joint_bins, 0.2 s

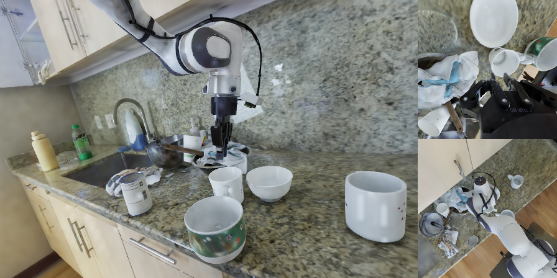R joints 5 29 -22 -99 18 113 -120, 596 -115 304, -16 16 -97, -99 -8 15, 30. Camera 89 -351 499, 86 45 -25, 42 -89 -18

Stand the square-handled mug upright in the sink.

127 132 129 133 127 127 124 85
